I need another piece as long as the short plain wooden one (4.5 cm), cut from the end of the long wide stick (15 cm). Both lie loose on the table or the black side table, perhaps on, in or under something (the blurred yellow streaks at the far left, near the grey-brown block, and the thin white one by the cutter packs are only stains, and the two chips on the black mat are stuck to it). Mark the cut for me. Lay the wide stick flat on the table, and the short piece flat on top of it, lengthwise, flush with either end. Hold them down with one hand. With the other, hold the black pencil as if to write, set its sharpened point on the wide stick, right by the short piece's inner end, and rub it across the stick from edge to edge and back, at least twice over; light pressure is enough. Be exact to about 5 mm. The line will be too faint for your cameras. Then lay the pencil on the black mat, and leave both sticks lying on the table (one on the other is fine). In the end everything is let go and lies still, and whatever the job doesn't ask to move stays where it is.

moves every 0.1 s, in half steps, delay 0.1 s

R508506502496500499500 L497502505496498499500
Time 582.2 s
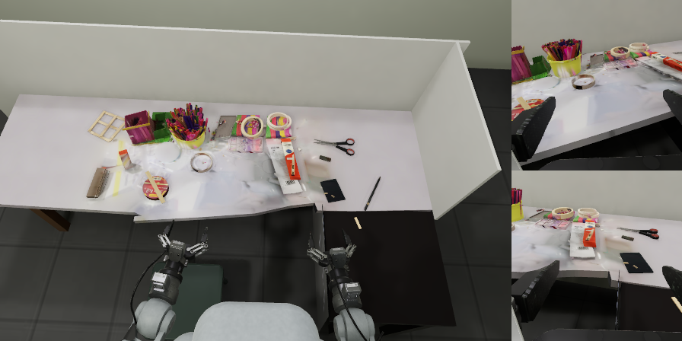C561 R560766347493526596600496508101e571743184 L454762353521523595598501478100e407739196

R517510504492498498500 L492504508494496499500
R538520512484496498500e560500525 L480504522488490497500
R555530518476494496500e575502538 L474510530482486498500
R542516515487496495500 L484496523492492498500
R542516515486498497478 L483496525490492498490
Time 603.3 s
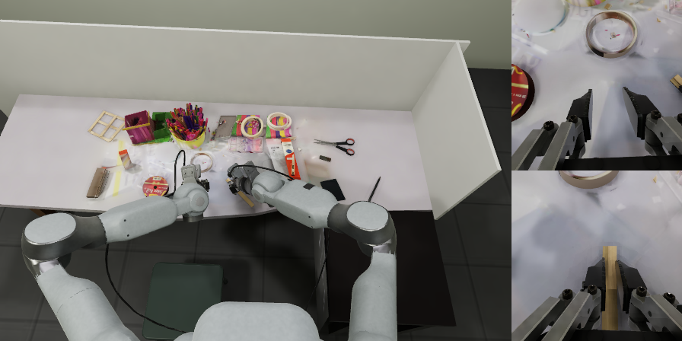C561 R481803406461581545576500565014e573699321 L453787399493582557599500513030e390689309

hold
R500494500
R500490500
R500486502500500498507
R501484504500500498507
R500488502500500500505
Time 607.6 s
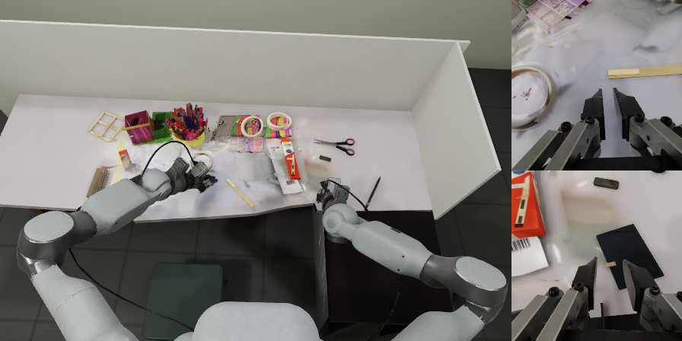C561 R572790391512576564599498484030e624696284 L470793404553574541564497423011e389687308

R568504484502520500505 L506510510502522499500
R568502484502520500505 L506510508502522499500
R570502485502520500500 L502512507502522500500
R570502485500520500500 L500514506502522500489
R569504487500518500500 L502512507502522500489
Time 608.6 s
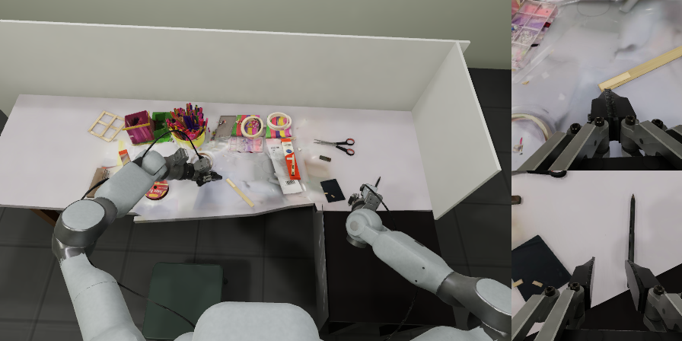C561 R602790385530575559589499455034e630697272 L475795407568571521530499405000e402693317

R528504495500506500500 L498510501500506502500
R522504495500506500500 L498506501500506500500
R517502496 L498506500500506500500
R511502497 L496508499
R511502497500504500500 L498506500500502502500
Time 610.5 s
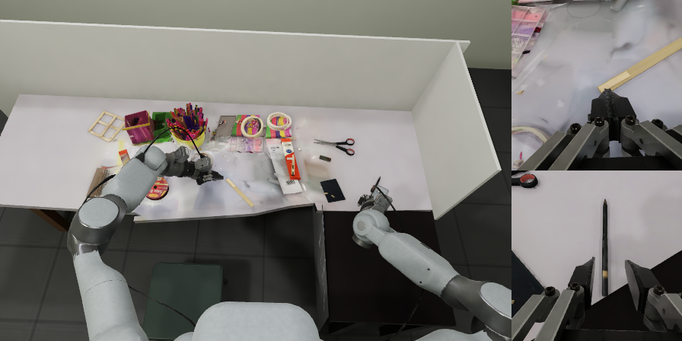C561 R611790384535574557585500448034e630697271 L476796408569570515522500402000e408697320

R515528531498500500492 L529514499
R520536536498500500492 L533518498
R520530528498500500494 L528514497
R516530518498500500495 L515512500
R511530515 L508510502
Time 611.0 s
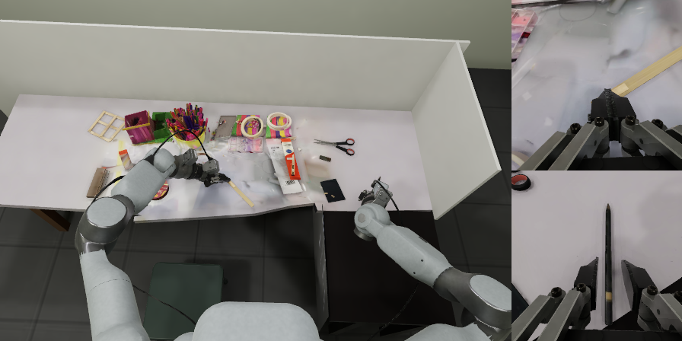C561 R614796391535574557586500448026e628700275 L483800407569571515521500402000e411699321

R508530510 L506510501
R505524503 L504508499
R502520499 L500506500
R499520496 L500506498
R497512497
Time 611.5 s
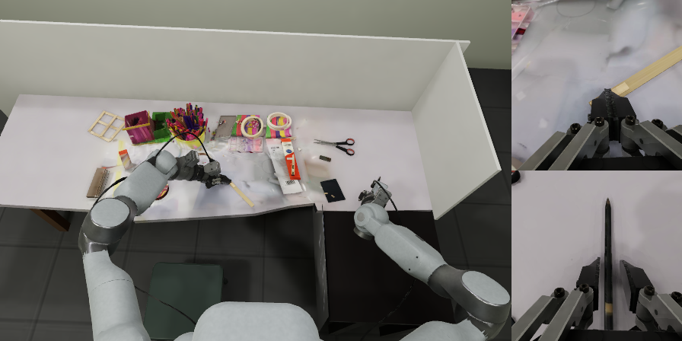C561 R616802393535575557585500448024e626703277 L483802407569571515521500402000e412700321

R495510495 L500504498
R496512493 L499508496
R496510493 L500510494
R494510492 L498512491
R494510492 L498512491
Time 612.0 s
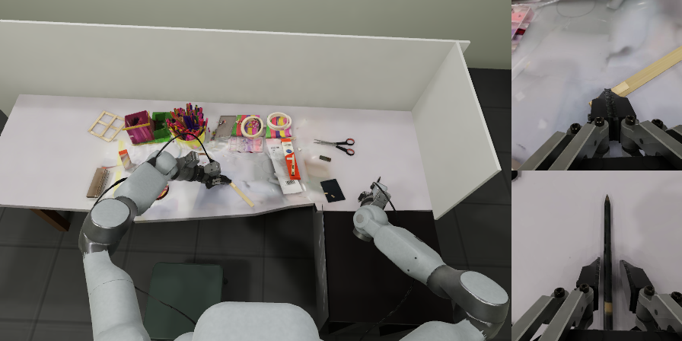C561 R616803393535574557585500448023e625703277 L484802407570570516522500402000e412701321

R496510493 L498512491
R496510493 L498512491
R494510492 L498512491
R495510495 L496512491
R495508495 L496512491
R495508495 L498512491
R495508495 L498512491
R495508495 L498512491
R495508495e499510496 L496512491
R495508495e499510496 L496512491
R495508495 L498512491
R495508495 L498512491
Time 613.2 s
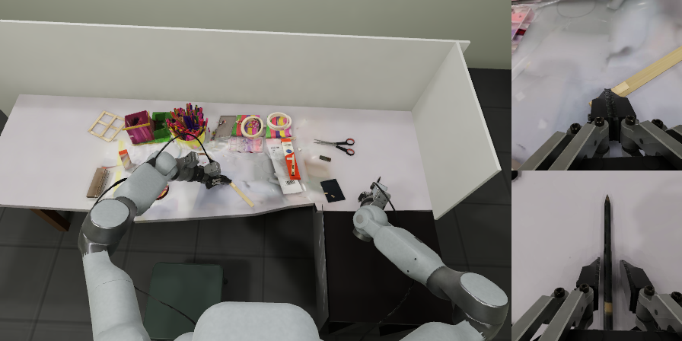C561 R616803393535574558585500448023e625704277 L484802407570570516522501402000e412701320

R495508495 L498512491
R495508495498498500477 L496512491
R495508495498498500477 L496512491
R493508494498500501487 L498512491
R495506495498500501493 L498512491
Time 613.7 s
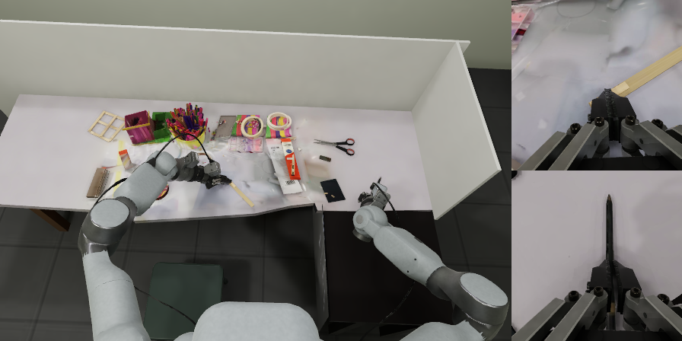C561 R616803393535574558585500448007e625704277 L484802407570570516522501402000e412701320

R495506497500500502493 L498512491
R495506497498500500493 L496512491
R498500500 L496512491
R499492504 L498512491
R493470504 L498512491
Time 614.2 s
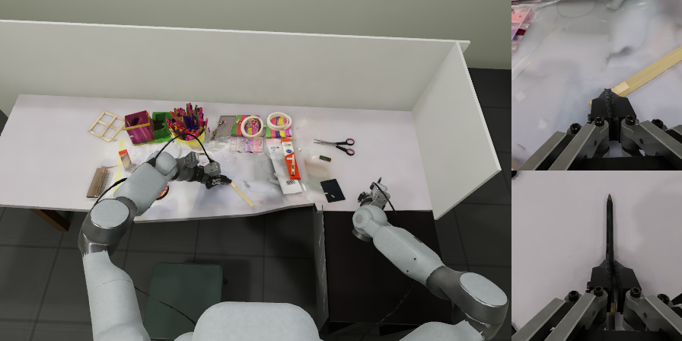C561 R616803393535574557585499448007e626704277 L484802407570570516522501402000e412701320

R491448504 L496512491
R485412509504500501493 L496512491
R481388510 L498512491
R454400509505502512493 L498512491
R434422506505506522493e507496489 L496512491
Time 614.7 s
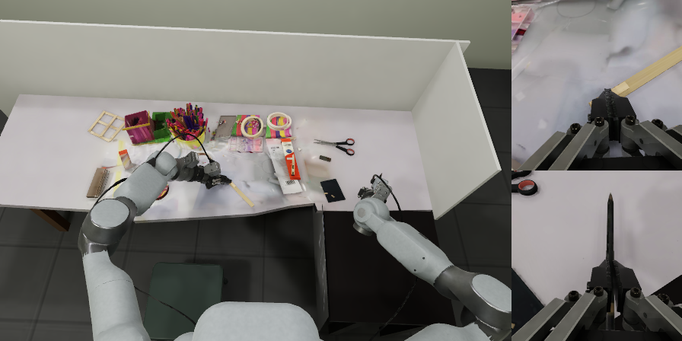C561 R611789391534577555585500447008e628699275 L484802407570570516522501402000e412701320

R433448504502508525493e502506492 L496512491
R434464502501508529493 L498512491
R448474501502506523493 L498512491
R450472504503506521493 L496512491
R440474499502508525493 L496512491
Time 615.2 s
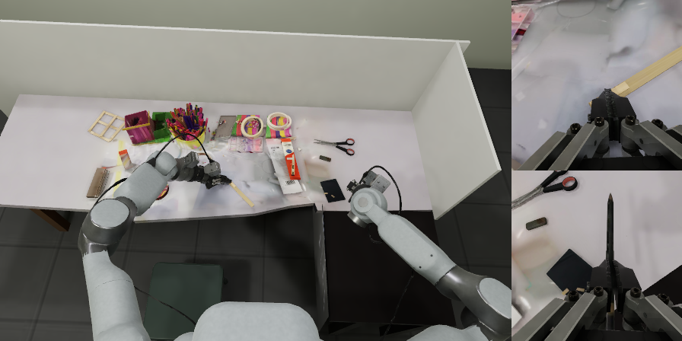C561 R593781390518583552580519443008e628699274 L484802407570570516522501402000e412701320

R450474504503508521493 L498512491
R448474501500508523493 L498512491
R440474499499510527493 L496512491
R450474504503508521493e494518499 L496512491
R448478501503506521493e495522497 L498512491
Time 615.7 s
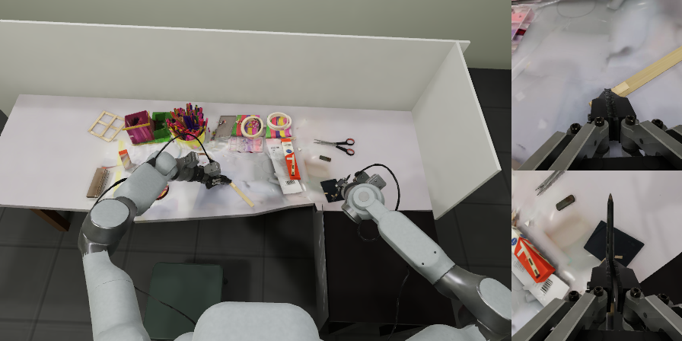C561 R577777388502586550569535437008e628701275 L484802407570570516522501402000e412701320

R438480499499510527493 L498512491
R446478503500508523493 L496512491
R448478503503506521493 L496512491
R442482500502510525493 L498512491
R446484501500508523493e491532496 L498512491
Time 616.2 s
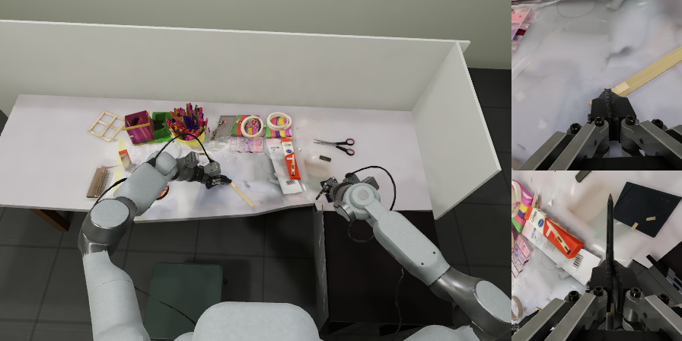C561 R562775386486586549556548432008e626705274 L484802407570570516522501402000e412701320

R444486500500506523493e487540495 L496512491
R438486499501510527493 L496512491
R446488501500508523493 L498512491
R447490499500508523493 L498512491
R440490501502510525493e474558487 L496512491
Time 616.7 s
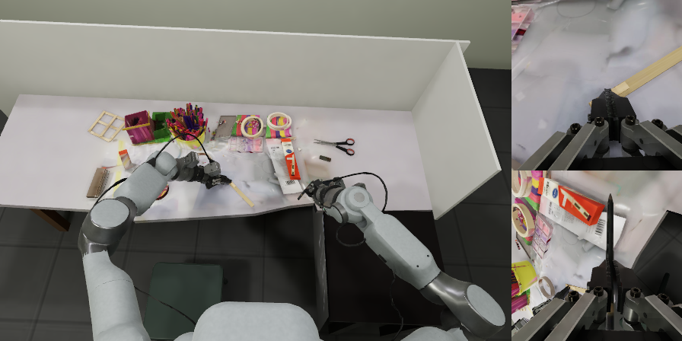C561 R545774384470582549539558428008e623713273 L484802407570570516522501402000e412701320

R445494498501508521493e469566486 L496512491
R443496496498508524493 L498512491
R442496500499510527493 L498512491
R446496501500508523493e461562482 L496512491
R445500496498508522493e450576477 L496512491
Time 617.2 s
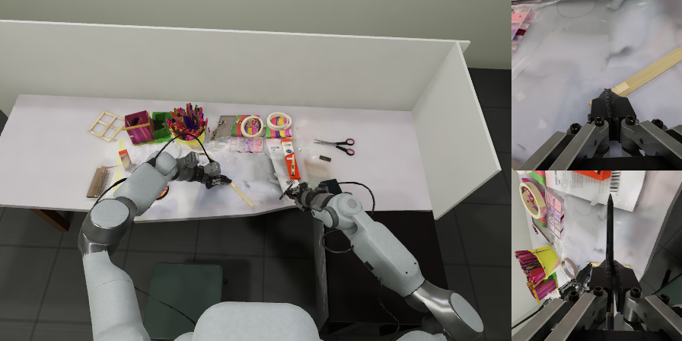C561 R528774382455574551521564426008e616726271 L484802407570570516522501402000e412701320

R438498499499510527493 L498512491
R449500499500510523493 L498512491
R447500499498508522493e443564473 L496512491
R440498499499508527493e424576466 L496512491
R445502498498510526493 L498512491
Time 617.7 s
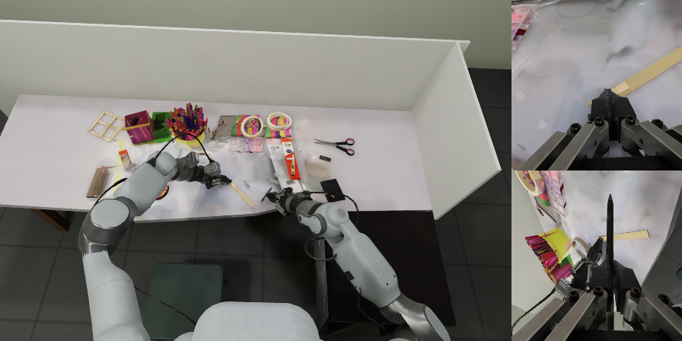C561 R511774380442563552502565424008e603742265 L484802407570570516522501402000e412701320

R454506501498510522493 L498512491
R444502502498510524493e424554466 L496512491
R453506498497508520493e418552465 L496512491
R459512508498506516493 L498512491
R470514521499506510493 L498512491
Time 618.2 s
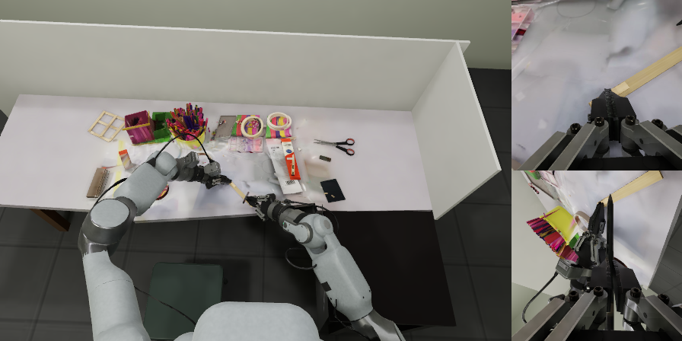C561 R495775379433550555484562423008e586756257 L484802407570570516522501402000e412701320

R482512516499504504493e457518497 L496512491
R488512515e461514500 L496512491
R488510522 L498512491
R490512522 L498512491
R493508521 L496512491
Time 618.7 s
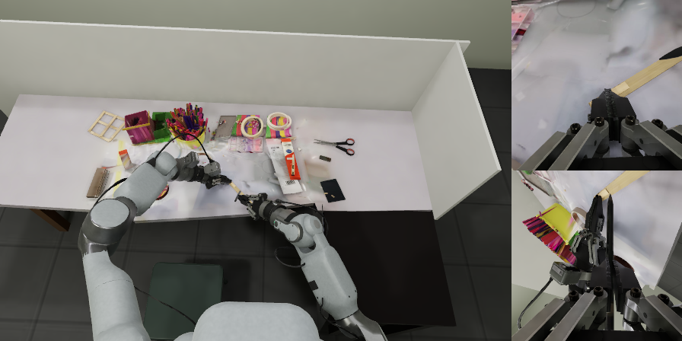C561 R488779382432548555480560423008e577759258 L484802407570570516522501402000e412701320

R496506517 L496512491
R500502515 L498512491
R500500515 L498512491
R500502516 L496512491
R496504516 L496512491
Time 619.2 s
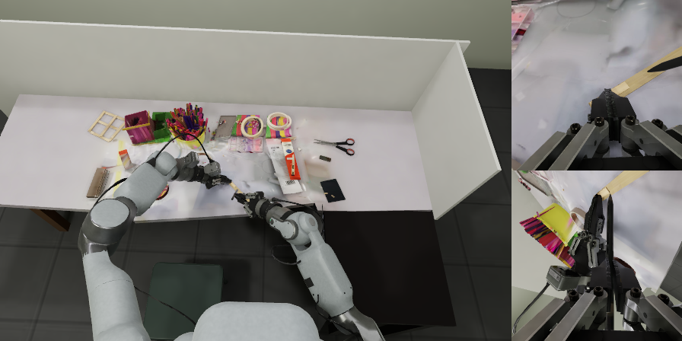C561 R486781384432548555480560423008e574759260 L484802407570570516522501402000e412701320

R498504516 L498512491
R501500513 L498512491
R508498510 L496512491
R508496508 L496512491
R508498508 L498512491
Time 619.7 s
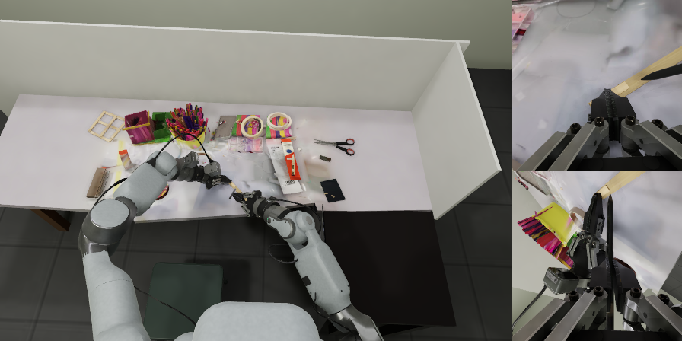C561 R484782385432548555480561423008e573759261 L484802407570570516522501402000e412701320

R508498508 L498512491
R508498508 L496512491
R506498508 L496512491
R505498505 L498512491
R505498503 L498512491
L496512491
L496512491
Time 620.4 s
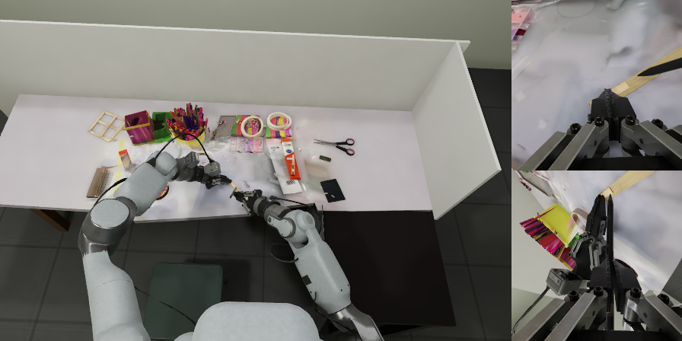C561 R485781386433548556480561423008e573759261 L484802407570570516522501402000e412701320

L498512491
L498512491
R497504505 L496512491
R492506508 L496512491
R490506506 L498512491
R489506501 L498512491
R491508504 L496512491
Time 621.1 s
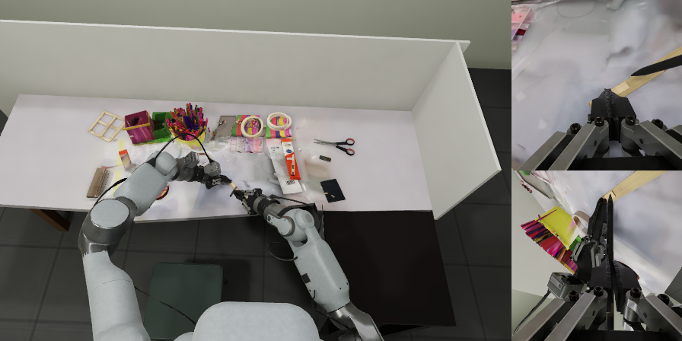C561 R485782387433549556480561423008e573759262 L484802407570570516522501402000e412701320

R494510500 L496512491
R499510498e511498499 L498512491
R499512496e513498497 L498512491
R501514496 L496512491
R499508496 L496512491
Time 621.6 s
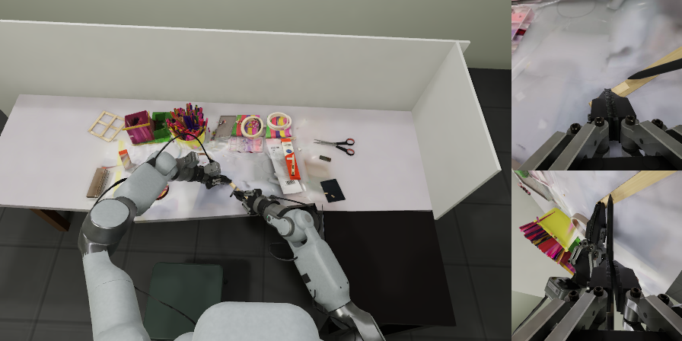C561 R485784388433549557480561424008e573759263 L484802407570570516522501402000e412701320

R499504496 L498512491
R497504497 L498512491
R497502497 L498510491
R497502497 L496510491
R497502495 L498510491
R497502497 L498510491
R497502497 L498510491
L498510491
L498510491
L496510491
L498510491
L498510491
R500504498 L498510491
R501506496 L496510491
R501506496 L496510491
R501506496 L498510491
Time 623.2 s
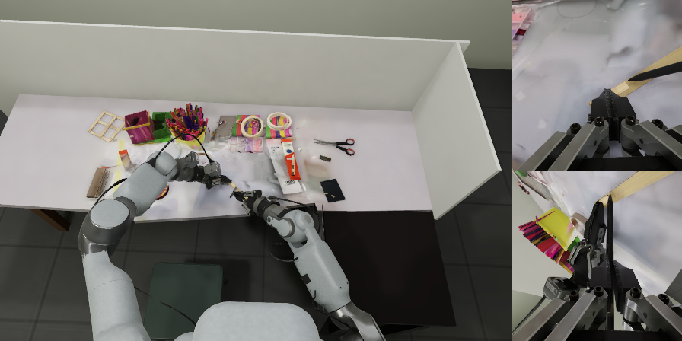C561 R484785387433548557480561424007e574759262 L484802407570570516522501402000e412701320

R501506496 L498510491
R500506498 L498510491
R502504499 L496510491
R502504499 L496510491
R502504499 L498510491
R502504499 L498510491
L498510491
L496510491
L496510491
L498510491
L498510491
R497502497 L498510491
R495502497 L496510491
R491500494 L496510491
R487500493 L498510491
R487498493 L498510491
R485498494 L498510491
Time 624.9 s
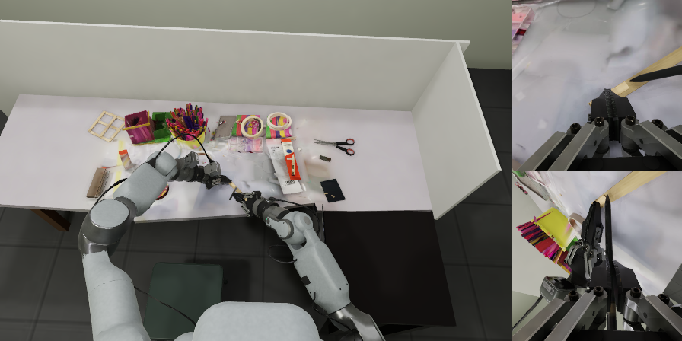C561 R484785386433549557480561424008e574759262 L484802407570570516522501402000e412701320

R487498495 L496510491
R490496498 L496510491
R492496498 L498510491
R492496498 L498510491
R492496498 L498510491
R494496500 L496510491
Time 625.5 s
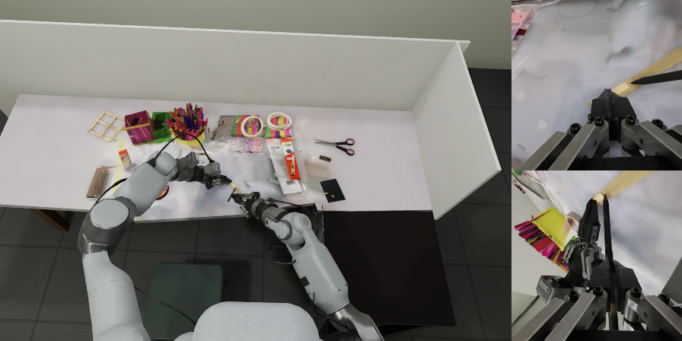C561 R483786385433549556480561423008e573759261 L484802407570570516522501402000e412701320

R496496501 L496510491
R500496502 L498510491
R500496502 L498510491
R500496502 L498510491
R500496502 L496510491
L496510491
L498510491
L498510491
L498510491
R498498500 L496510491
R497498497 L496510491
L498510491
L498510491
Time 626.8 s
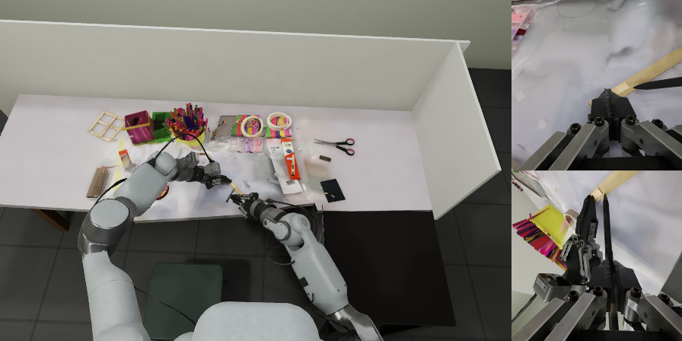C561 R482785385433549556480561423008e573759261 L484802407570570516522501402000e412701320

R503498503 L498510491
R506498501 L496510491
R509500504 L496510491
R511500507 L498510491
R514500512 L498510491
R515500514 L498510491
R515502514 L496510491
R514502512 L496510491
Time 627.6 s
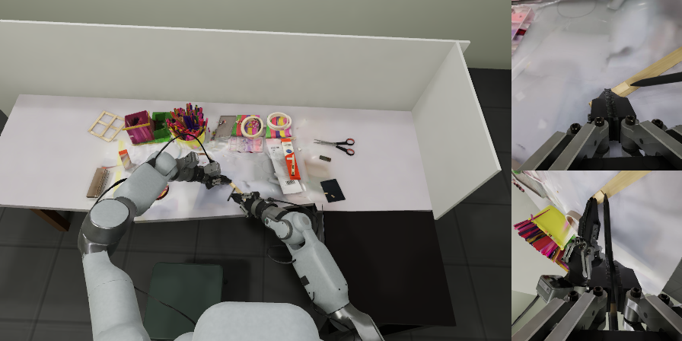C561 R483785386433548556480561423008e573759262 L484802407570570516522501402000e412701320

R511502507 L498510491
R509502504 L498510491
R509502504 L498510491
R507502504 L496510491
R507502504 L496510491
R506500501 L498510491
R506500501 L498510491
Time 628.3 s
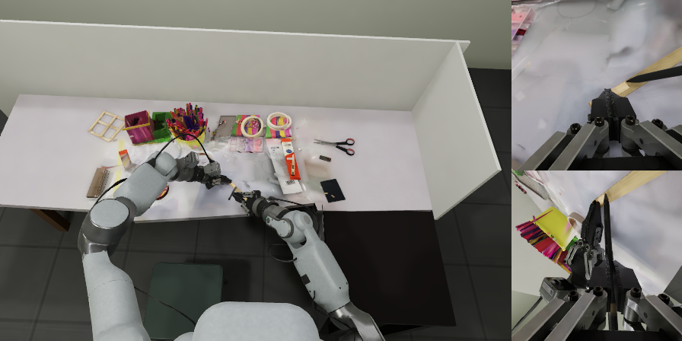C561 R484785387433548556480561423008e573759262 L484802407570570516522501402000e412701320

L498510491
L496510491
L496510491
L498510491
L498510491
L498510491
R497500497 L496510491
R489500493 L496510491
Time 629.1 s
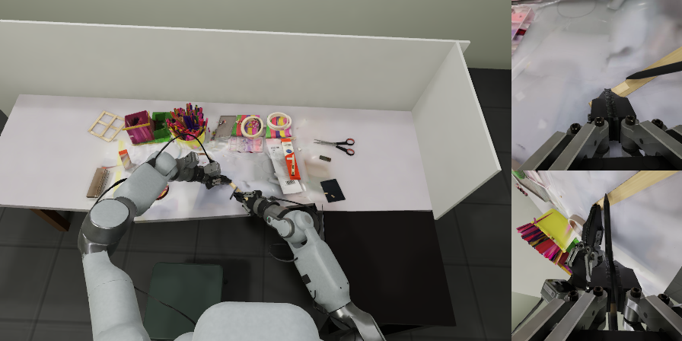C561 R485786387433549556480561423008e574759262 L484802407570570516522501402000e412701320

R484498490 L498510491
R481498487 L498510491
R481498487 L498510491
R481500487 L496510491
R479500484 L496510491
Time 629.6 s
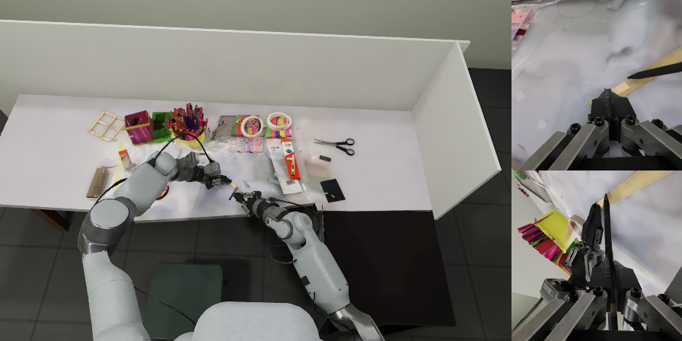C561 R484786387434549557479562424008e573759261 L484802407570570516522501402000e412701320

R479500486 L498510491
R481500487 L498510491
R489500493 L496510491
R491500494 L496510493
R491500494 L498510491
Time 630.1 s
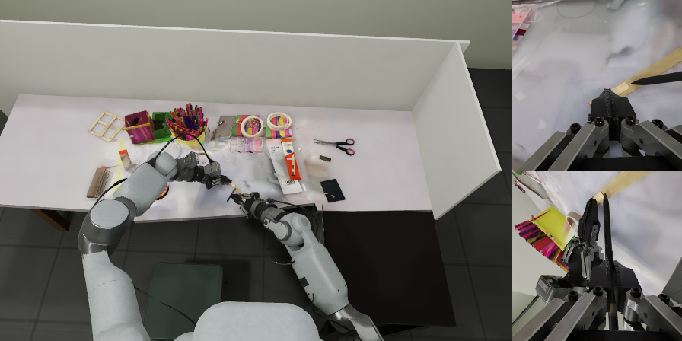C561 R483786385434549557480561424008e573759261 L484802407570570516522501402000e412701320

R491500494 L498510491
R493500496 L496510493
R497500497 L498510493
L498510493
L498510493
L498510493
L498510491
L498510491
R502502500 L498510493
L498510493
R507500504 L498510493
R509500506 L498510493
R512502511 L498510493
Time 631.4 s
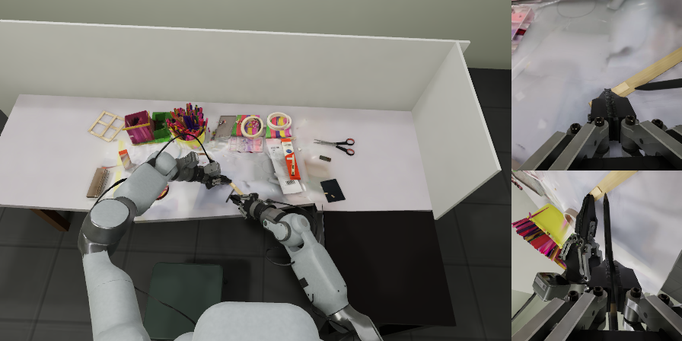C561 R482785385433548556480561423008e573759261 L484802407570570516522500402000e412701320

R515502514 L498510493
R517502515 L498510493
R515502512 L498510493
R512502509 L498510493
R511502507 L498510491
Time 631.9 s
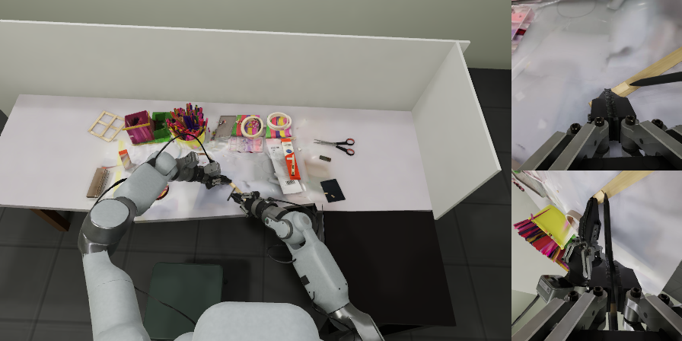C561 R483785386432548556480561423008e573759262 L484802407570570516522500402000e412701320

R511502507 L498510493
R511502507 L498510493
R507502504 L498510493
R505502503 L498510491
R503502503 L498510493
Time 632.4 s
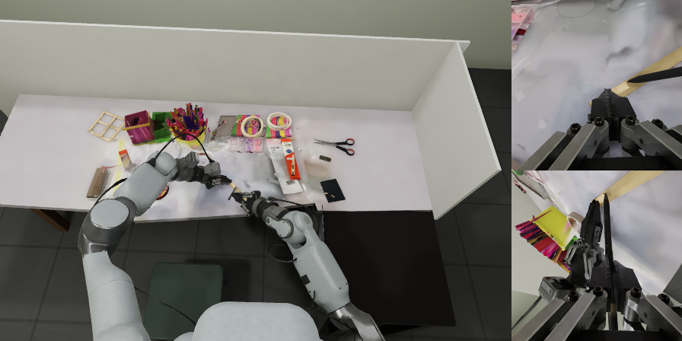C561 R483785387433548556480561423008e573759262 L484802407570570516522500402000e412701320

L498510493
L498510493
L498510493
L498510493
L498510493
L498510493
R497500495 L498510493
R494502492 L498510493
R488502489 L498510491
R481498485 L498510491
R480498482 L498510493
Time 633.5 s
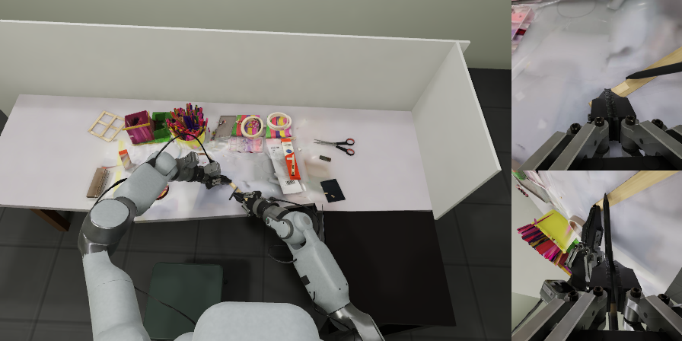C561 R484786387434549557479562424008e573759262 L484802407570570516522500402000e412701320

R476496481 L498510493
R477496484 L498510493
R477496486 L498510493
R479498486 L498510493
R479498486 L498510493
R479496486 L498510493
R479496486 L498510493
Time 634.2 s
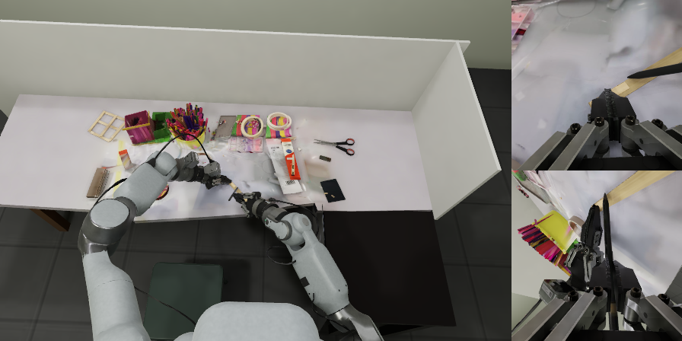C561 R484786386435549558479562424008e573759261 L484802407570570516522500402000e412701320

R483496487 L498510493
R490498491 L498510493
R503498503 L498510493
R503498503 L498510493
R503498503 L498510493
R503498503 L498510493
R503498503 L498510493
R503498503 L498510493
R503498503 L498510493
L498510493
R500500502 L498510493
R498500500 L498510493
L498510493
L498510493
R500500500 L498510493
R502500500 L498510493
R505500503 L498510493
R507500506 L498510493
R510500509 L498510493
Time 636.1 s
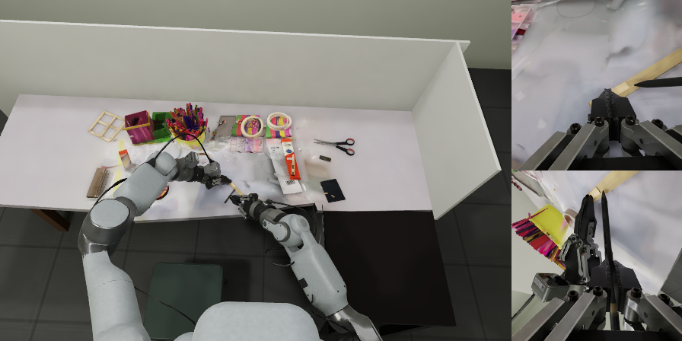C561 R481786385433548556480561423008e573760261 L484802407570570516522500402000e412701320

R514500512 L498510493
R512502511 L498510493
R510502511 L498510493
R505502505 L498510493
R503502503 L498510493
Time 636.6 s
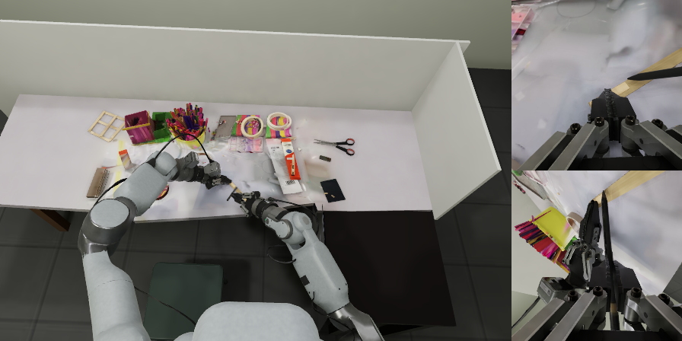C561 R483786386433548556480561423008e573759262 L484802407570570516522500402000e412701320

L498510493
L498510493
L498510493
L498510493
L498510493
L498510493
L498510493
L498510493
L498510493
L498510493
L498510493
R497500497 L498510493
R491500494 L498510493
R488500491 L498510493
R483500487 L498510493
R484500490 L498510493
R483502487 L498510493
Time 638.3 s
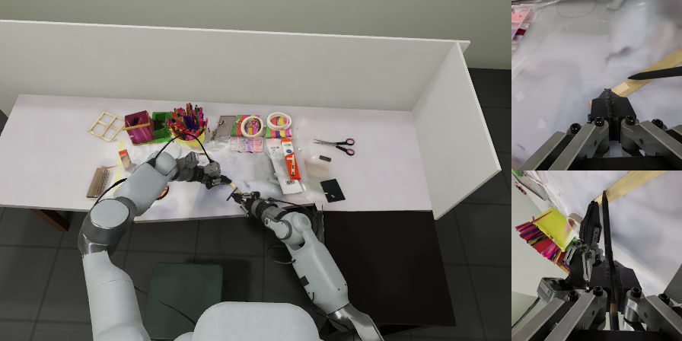C561 R483786386433549557480561424008e573759261 L484802407570570516522500402000e412701320

R485502488 L498510493
R490502491 L498510493
R493502494e506498500 L498510493
R495502497 L498510493
R497504497 L498510493
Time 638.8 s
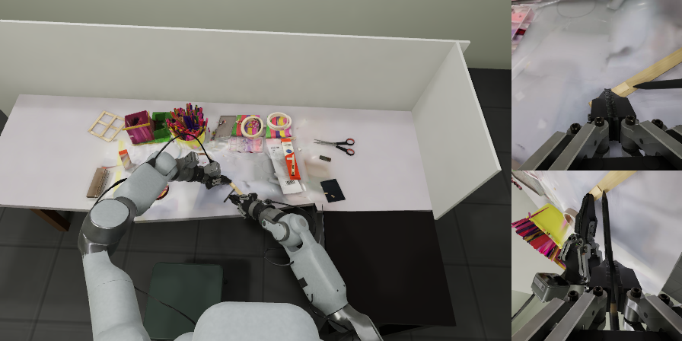C561 R481786385433548556480561424008e573759261 L484802407570570516522500402000e412701320

R499504498 L498510493
L498510493
L498510493
L498510493
L498510493
L498510493
L498510493
L498510493
L498510493
R500502498 L498510493
R502502499 L498510493
R506502501 L498510493
R509502506 L498510493
R510502509 L498510493
R514502512 L498510493
R515502514 L498510493
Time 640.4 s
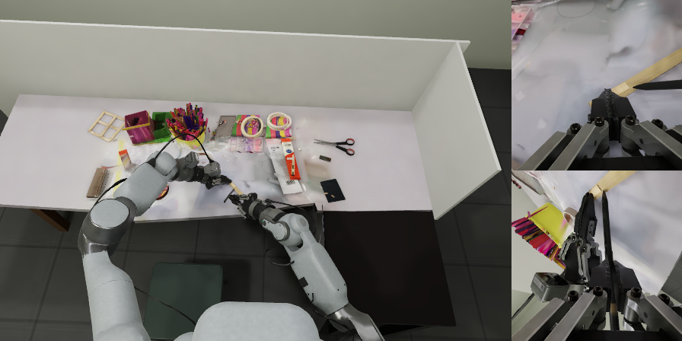C561 R481786385432548556480561423008e573759262 L484802407570570516522500402000e412701320

R515502514 L498510493
R512502509 L498510493
R511502507 L498510493
R509502506 L498510493
R509502506 L498510493
R509502506 L498510493
R507502506 L498510493
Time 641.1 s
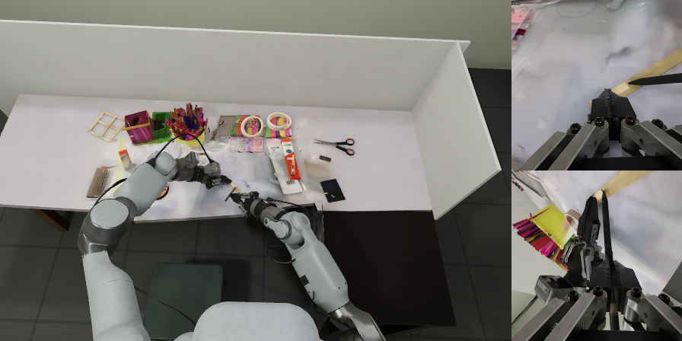C561 R482786386432548556480561423008e574759262 L484802407570570516522500402000e412701320

R505502503 L498510493
L498510493
L498510493
L498510493
L498510493
L498510493
L498510493
R497500497 L498510493
R491500494 L498510493
R488500491 L498510493
R479496486 L498510493
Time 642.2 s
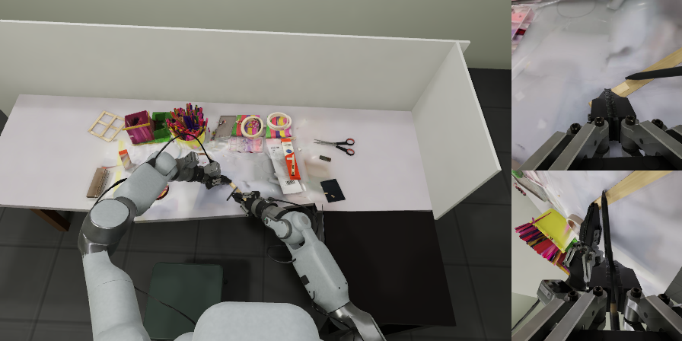C561 R483786387434549557480561424008e574759262 L484802407570570516522500402000e412701320

R479496486 L498510493
R477496486 L498510493
R475496485 L498510493
R475496485 L498510493
R477496486 L498510493
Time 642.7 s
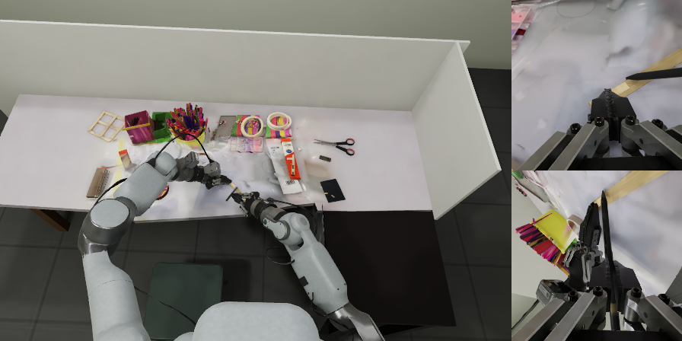C561 R483787387435549558479562424008e573759262 L484802407570570516522500402000e412701320

R477496486 L498510493
R477496486 L498510493
R481494487 L498510493
R489494493 L498510493
R500494502 L498510493
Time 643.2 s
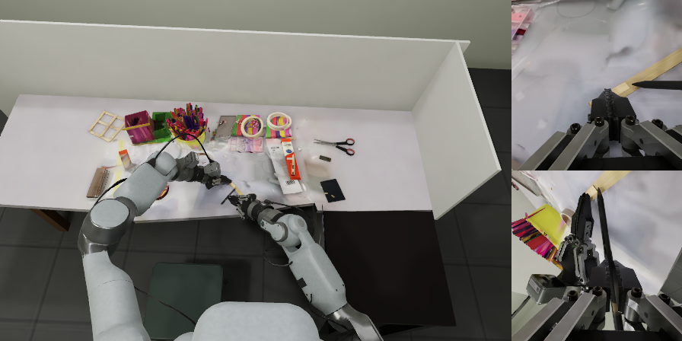C561 R480787384433549556480561423009e573759261 L484802407570570516522500402000e412701320

R503496505 L498510493
R503496505 L498510493
R503496505 L498510493
R503496505 L498510493
R503496503 L498510493
R501496502 L498510493
L498510493
L498510493
R498498500 L498510493
R497498497 L498510493
R497500497 L498510493
R497500497 L498510493
L498510493
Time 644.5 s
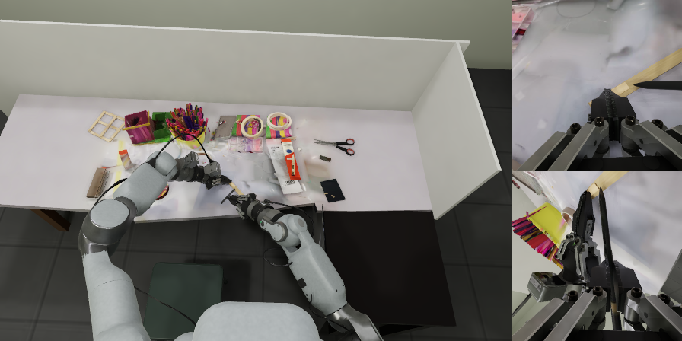C561 R480786384433549556480561423008e573759261 L484802407570570516522500402000e412701320

R500502498 L498510493
R504502501 L498510493
R507502506 L498510493
R510502509 L498510493
R514502512 L498510493
R510502509 L498510493
R508502508 L498510493
R507502506 L498510493
